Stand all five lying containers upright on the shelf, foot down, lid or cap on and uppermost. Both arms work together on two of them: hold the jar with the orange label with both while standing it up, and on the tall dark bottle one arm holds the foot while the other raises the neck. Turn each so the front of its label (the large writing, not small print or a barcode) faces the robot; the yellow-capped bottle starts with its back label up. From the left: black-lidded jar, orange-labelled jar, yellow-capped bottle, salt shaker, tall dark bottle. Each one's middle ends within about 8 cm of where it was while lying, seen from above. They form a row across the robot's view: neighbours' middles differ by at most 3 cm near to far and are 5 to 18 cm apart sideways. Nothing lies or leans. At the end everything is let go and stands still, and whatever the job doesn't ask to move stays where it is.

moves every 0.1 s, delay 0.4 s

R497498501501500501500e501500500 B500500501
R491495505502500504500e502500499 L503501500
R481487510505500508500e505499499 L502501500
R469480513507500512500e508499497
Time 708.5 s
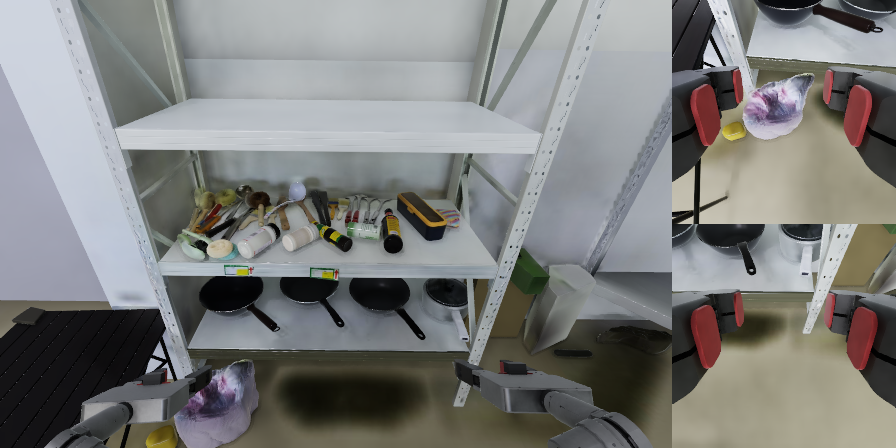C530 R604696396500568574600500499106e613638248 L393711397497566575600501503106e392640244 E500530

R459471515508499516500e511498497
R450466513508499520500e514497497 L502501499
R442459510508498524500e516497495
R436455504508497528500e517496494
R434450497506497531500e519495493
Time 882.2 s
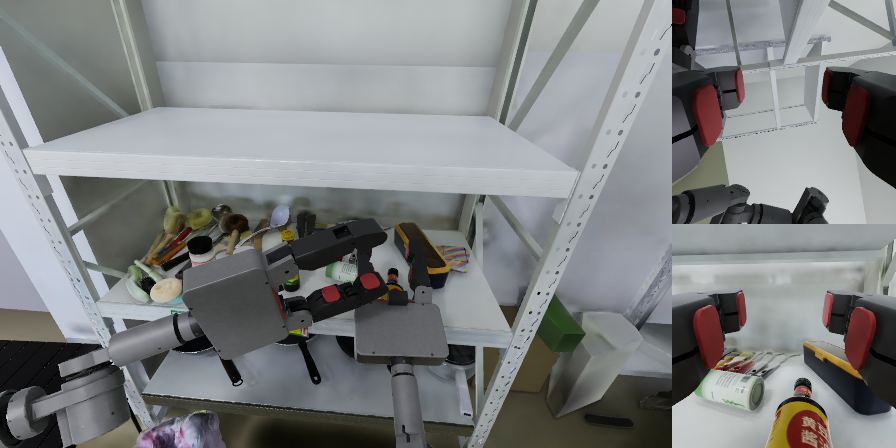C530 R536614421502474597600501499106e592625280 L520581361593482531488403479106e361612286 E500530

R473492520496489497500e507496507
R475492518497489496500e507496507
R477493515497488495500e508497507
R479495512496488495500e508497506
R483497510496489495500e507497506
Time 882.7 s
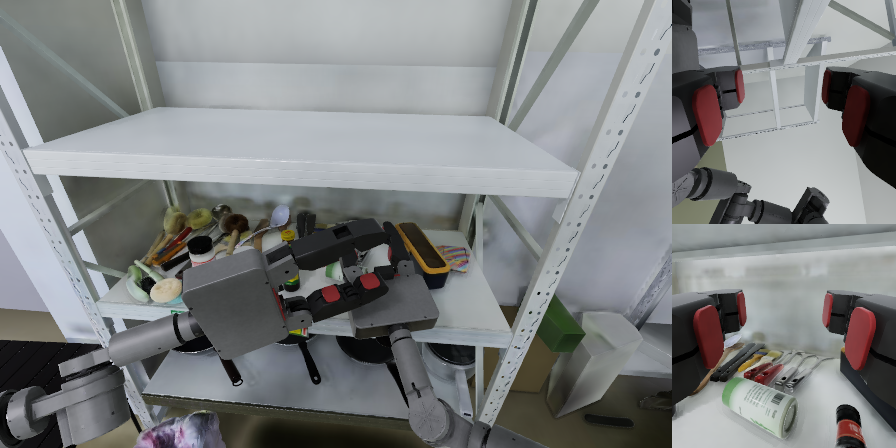C530 R522611434482481597598499518106e595624283 L520581361593482531488403479106e361612286 E500530

R485498508496489494500e507496507
R490501506496490493500e507496506
R494504503495490493500e507497506
R498507501495491493500e507497505
R502510499495492493500e506497505
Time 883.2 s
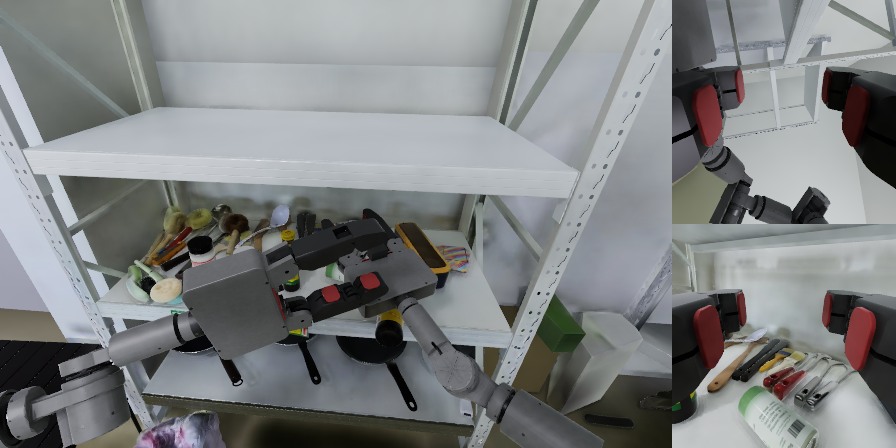C530 R511609440461490592592492538106e599622286 L520581360593482531488403479106e361612286 E500530

R504512496494492494500e505497505
R509515495493492492500e505497505
R512517494493493492500e504497505
R514519492493494493500e504498504
R514520489493494494500e504498503
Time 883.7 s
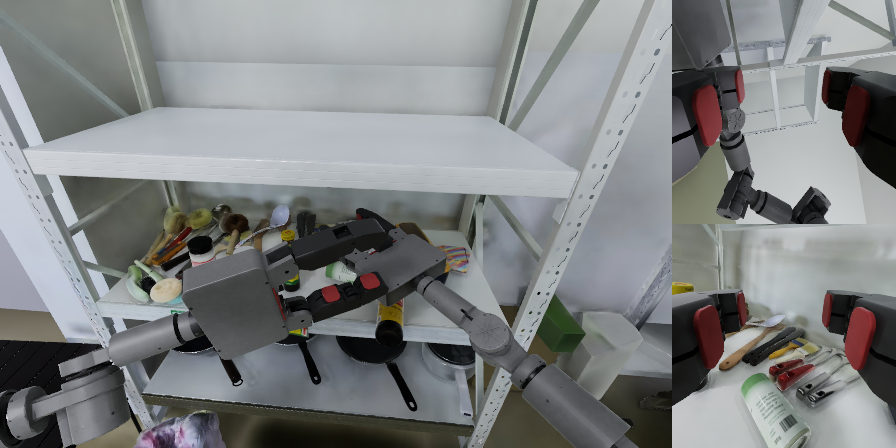C530 R510612441446503584583486554106e603620289 L520581360593482531488403479106e361612286 E500530

R516520488493494494500e504498503
R517520487493495495500e504498503
R517520486493496496500e503499502
R517519486493496496500e503499502
R516518486494496496500e502498503
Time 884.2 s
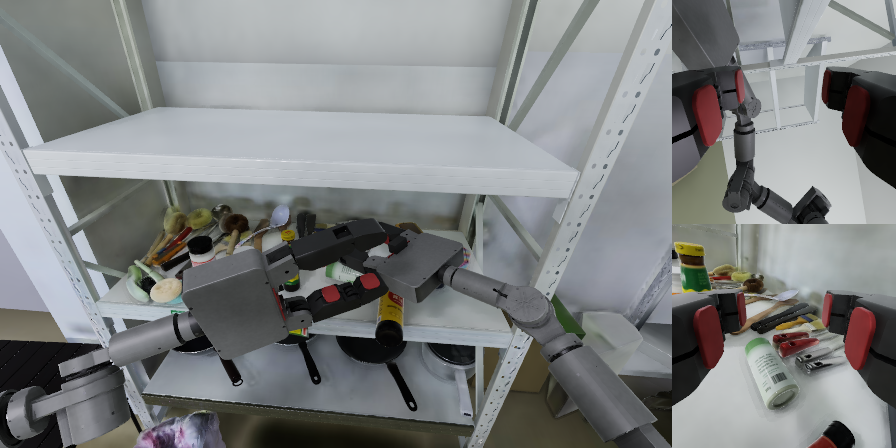C530 R517621437438521575574484565106e605619291 L520581360593482531488403479106e361612286 E500530

R515516486494497497500e502499502
R512514487495497498500e501499502
R510512489496498498500e501499502
R508509491496498498500e501499502
R506507493497499499500e500498502
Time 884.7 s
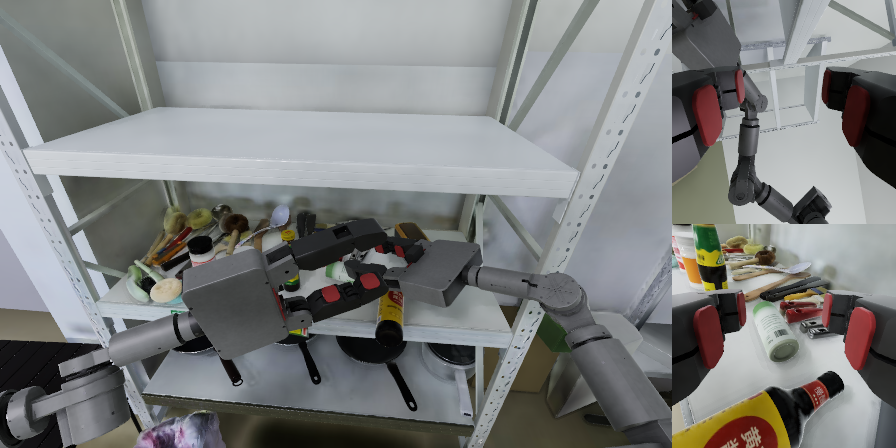C530 R525629430435533568568486572106e606618292 L520581360593482531488403479106e361612286 E500530

R503503496e500500500
R501501498e500500501
hold
hold
hold
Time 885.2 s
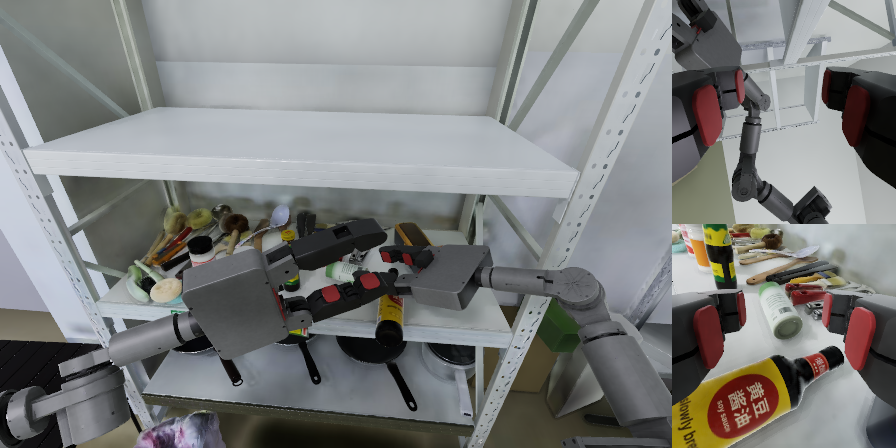C530 R530634425434540563565489575106e607618293 L520581360593482531488403479106e361612286 E500530

hold
R497505502498499498500
R495510505497499497500
R495511506497500496500
R495511506497500496500
R496510506498500497500
R495509506498500497500
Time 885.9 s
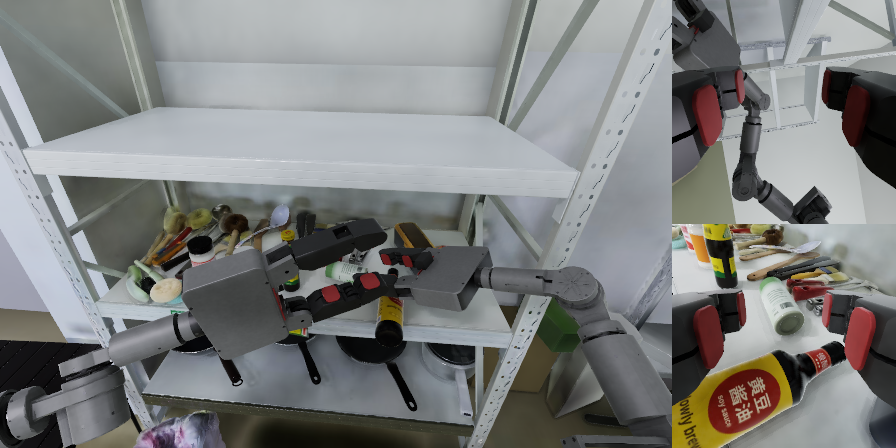C530 R530636425434541563565489576106e607617294 L520581360593482531488403479106e361612286 E500530

R494510506498499497500
R494510507498499497500
R494510507498500498500
R495508506498500498500
R493507507e501490506
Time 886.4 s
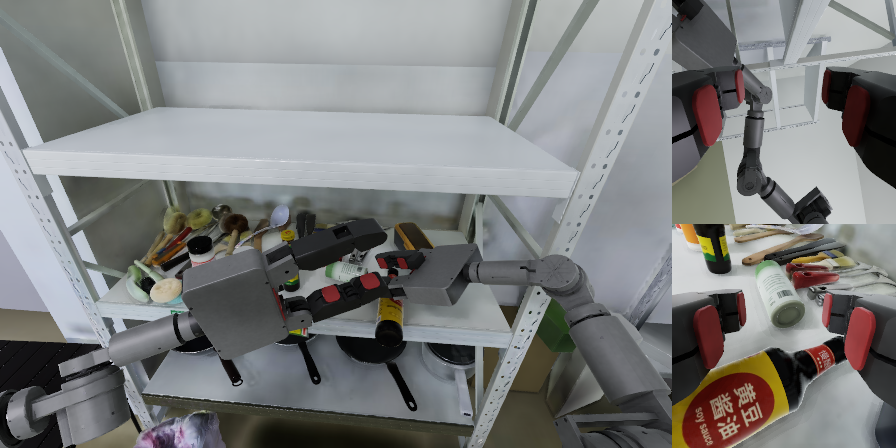C530 R528643428437549560564489576106e606611299 L520581360593482531488403479106e361612286 E500530

R492507508e501491505
R491507508
R491506509
R492505508
R496502504501500500460
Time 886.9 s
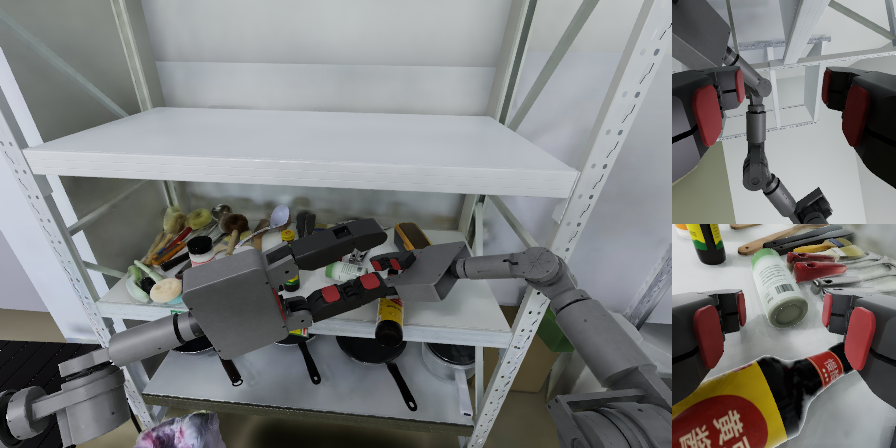C530 R525647432438553558563490577106e605606303 L520581360593482531488403479106e361612286 E500530

R499500500500500500460
R500501499500500500460
R500500500500500500460
R500500500500500500460
R500500500500500500479
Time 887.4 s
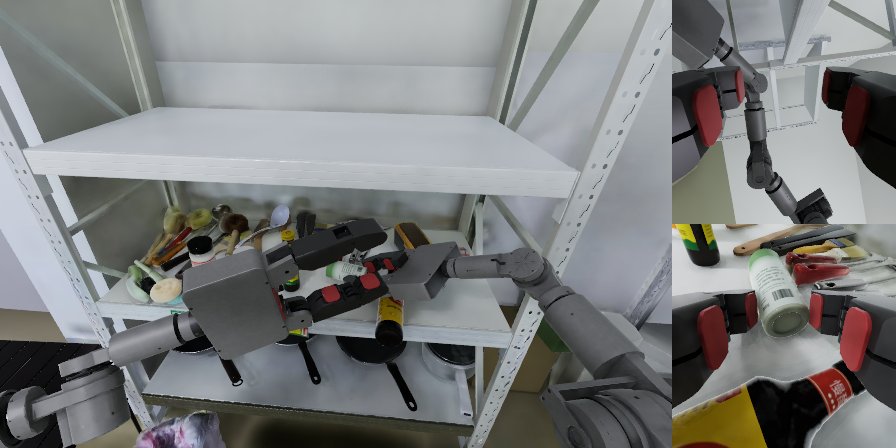C530 R522650435438553558564490577066e603602305 L520581360593482531488403479106e361612286 E500530

R500500500500500500493
R500500501500500500493
R500500500500500500493
R500493500
R500488500
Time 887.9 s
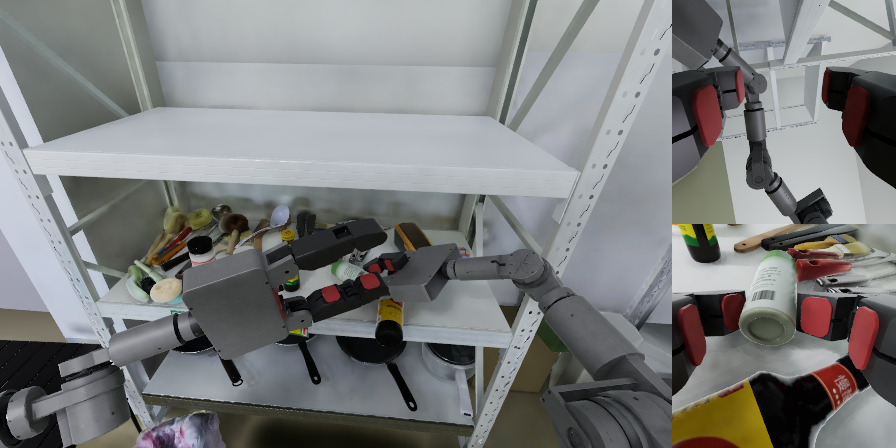C530 R522651435438553558563490577019e603603305 L520581360593482531488403479106e361612286 E500530

R500486500
R500487501
R499489497
R499488493
R499488492
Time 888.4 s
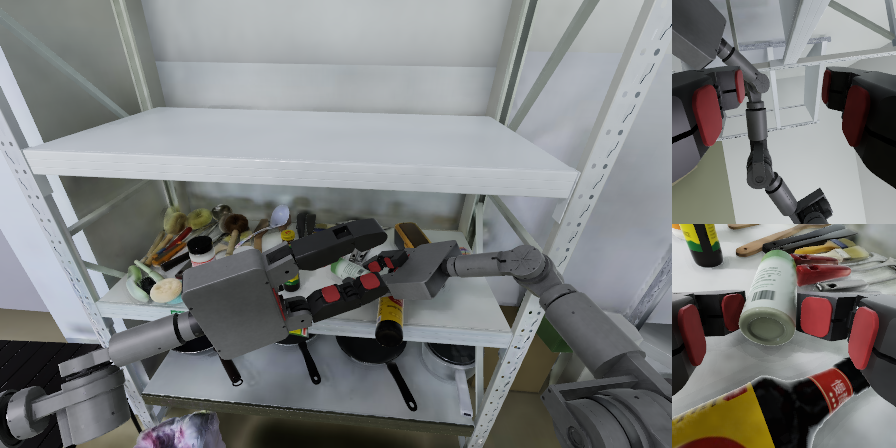C530 R521648435438553558563489577019e603602305 L520581360593482531488403479106e361612286 E500530

R500489492e509502498
R500489492e509502498
R499492494
R500497497
hold
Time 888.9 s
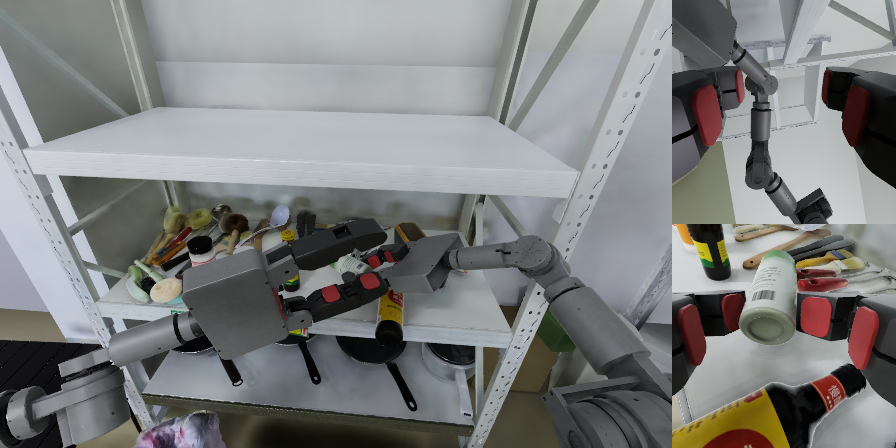C530 R521641432438553558563489577019e604602305 L520581360593482531488403479106e361612286 E500530

hold
hold
hold
R500499499499501502492e501502498
R500497496497503507492e504509494
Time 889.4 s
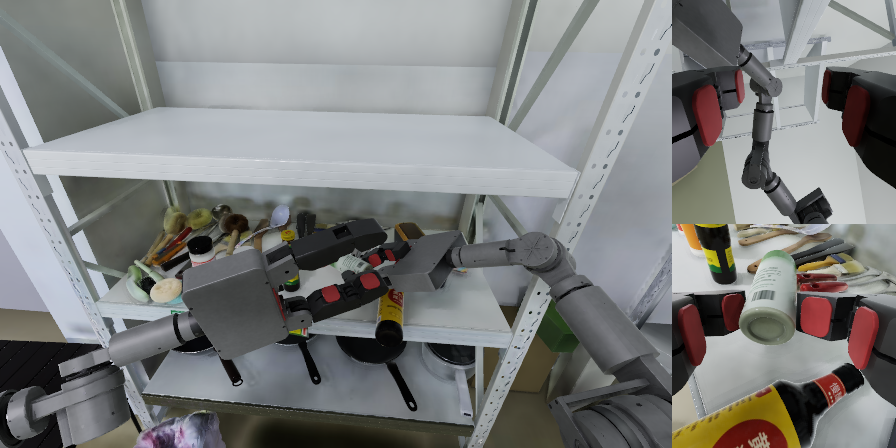C530 R521639430438553558563489577019e606604304 L520581360593482531488403479106e361612286 E500530

R502494491494505514492e509517488
R505489485491507520492e514525481
R510485479489509525492e518531474
R515480474487510530492e522536466
R521476468484510533492e524536459
R527471460483509534492e526534454
R530465453482507535492e527532448
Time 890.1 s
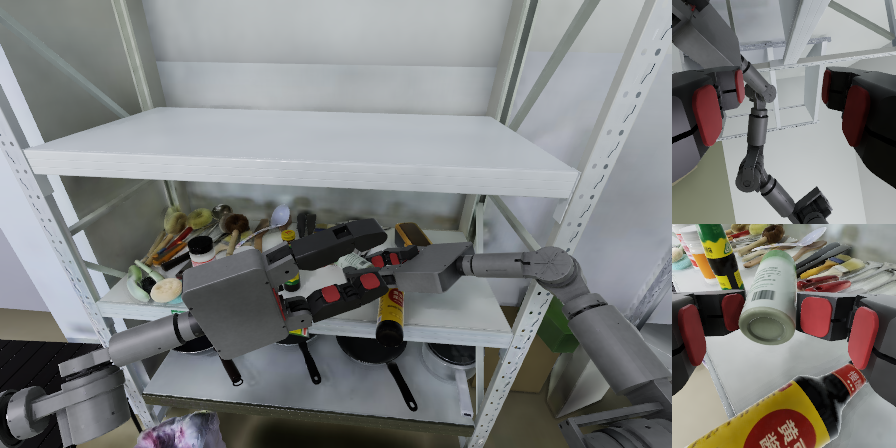C530 R522634425432544559569512571019e610611298 L520581360593482531488403479106e361612286 E500530

R532462447482505535492e527527443
R531459441481503534492e528521440
R528456437481501532492e527515439
R524455435482498530492e525509441
R520455435483497528492e523503444
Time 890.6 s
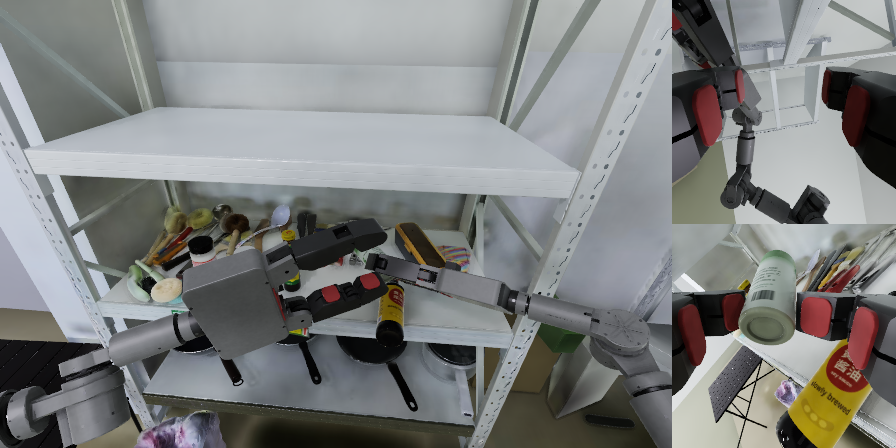C530 R533619405422517561553569549019e623628275 L520581360593482531488403479106e361612286 E500530

R515457438484495525492e521499448
R510461445486494521492e518495457
R507468455488495516492e515494466
R504476466491496512492e511494475
R503486480495497507492e506496486
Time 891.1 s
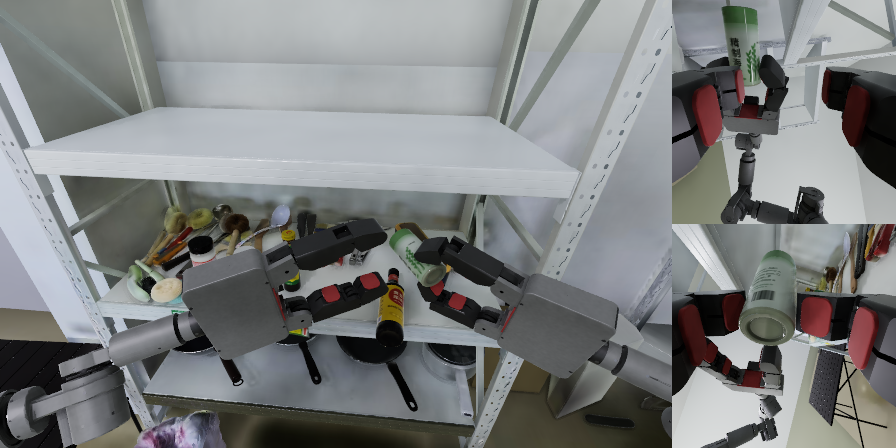C530 R545595373419492558506598521019e635634247 L521581360593482531488403479106e361612286 E500530

R502495493498499503492e502498496
R500500498
R500500499
hold
hold
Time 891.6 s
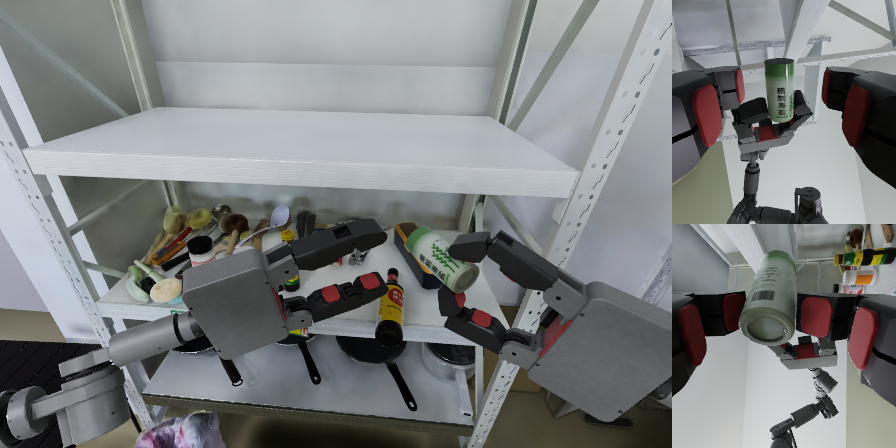C530 R548583355418483555482598504019e641631232 L520581360593482531488403479106e361612286 E500530

hold
R495500499499499502492 L506501501501500498500
R490501497499499503492 L512501502502500496500
R488501497499499504492 L515502501501500495500
R488501497498500504492 L515502500501501496500
R489501497498500504492 L513502501501501496500
R489501497 L511498502e517509499
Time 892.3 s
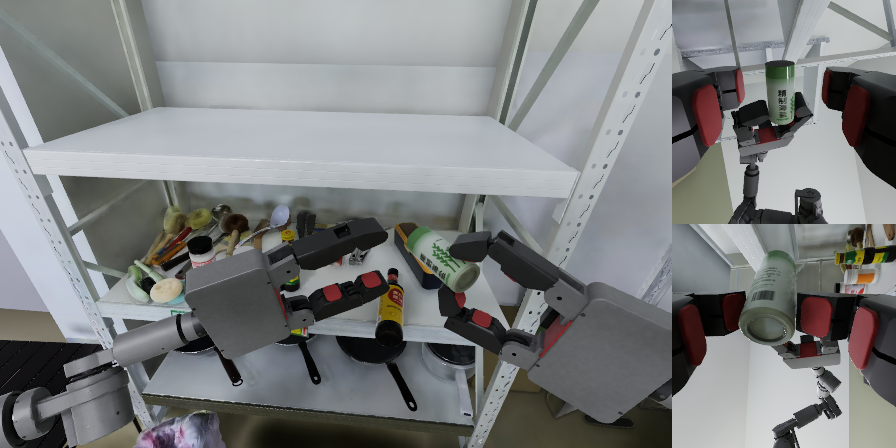C530 R547583355418482554481598503019e640632231 L522581362593480531486403478106e363614286 E500530

R489501497 L509495503
R490501498 L508495503
R491501498 L508496503
R491501498 L507496503
R492501498 L506497503
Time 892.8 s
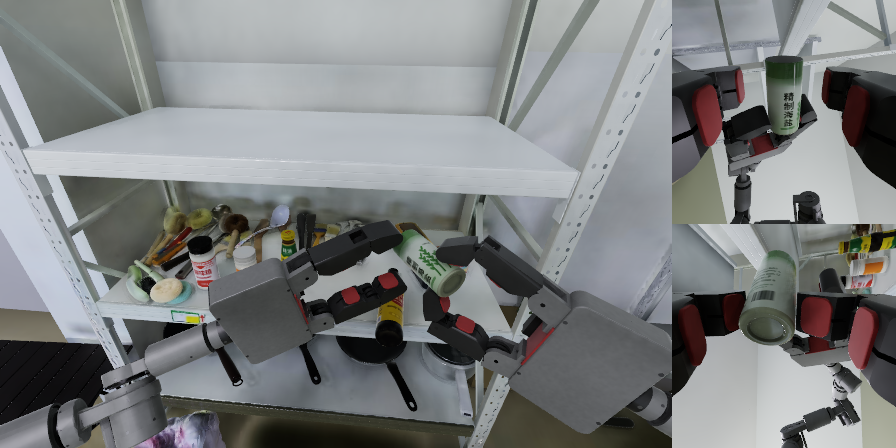C530 R542584354419479554475597501019e635634229 L528583362592474530481405477106e373621285 E500530

R496500499 L503498501
L501499500500500500460
L500500500500500500460
L500501500500500500460
L500500500500500500460
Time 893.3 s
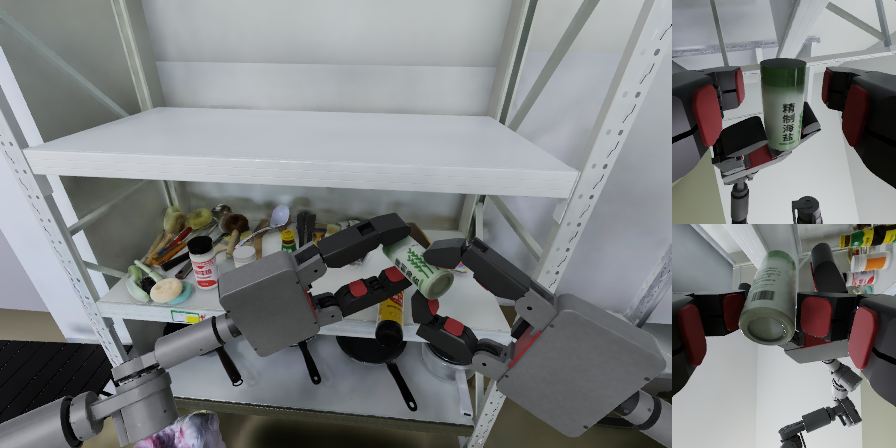C530 R537584352419479554475597501019e632635229 L531580364592474530480405477106e376621287 E500530

L500500500500500500460
L500500500500500500475
L500500500500500500480
L500500500500500500480
L500500500500500500480
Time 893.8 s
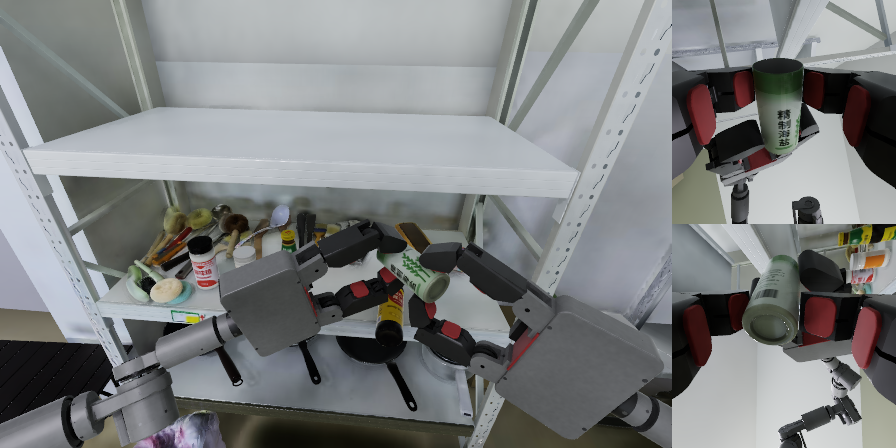C530 R536585352419479554475597500021e632635228 L531580364592474530481405476035e377621287 E500530

R500500500500500500540
R500500500500500500540
R500500500500500500540
R499501500500500500540 L500500500500500500484
R499500500500500500540 L500500500500500500486
R500500500500500500533 L500500500500500500486
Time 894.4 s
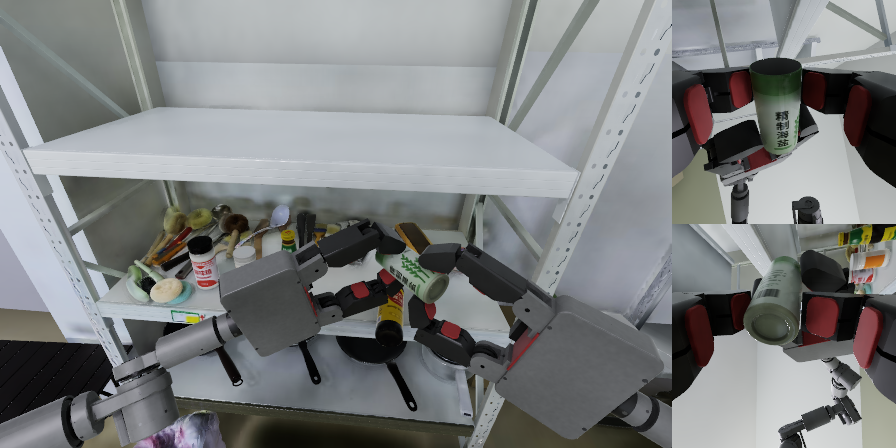C530 R536584352419479554475597500038e632635228 L532580364592474530481405477031e377621287 E500530

R500501499500500500512 L500500500500500500488
R500501500500500500505 L500500500500500500488
L500500500500500500488
hold
hold
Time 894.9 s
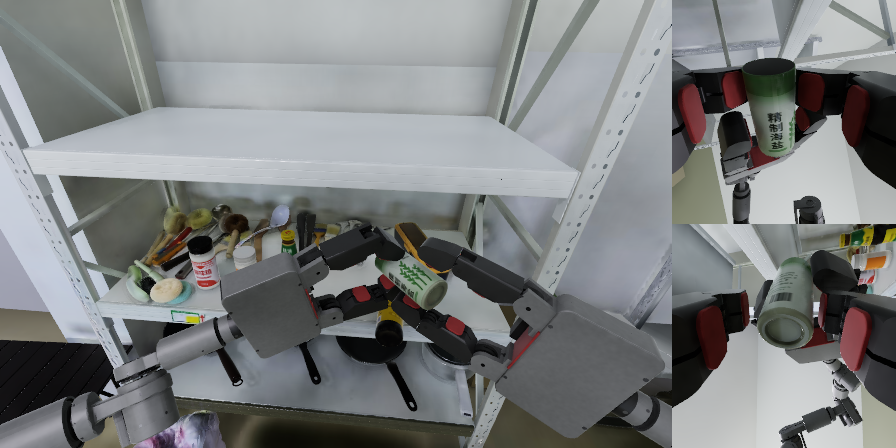C530 R536584352419478554475597501103e632635228 L532581364592475530481405477025e377621287 E500530

R502501498 L498499501
R504501497 L496498503
R505501497 L495499503
R504501497 L496499503
R504501498 L497499502
R504501498 L496499502e501502498
R503501498 L496499502e501502498
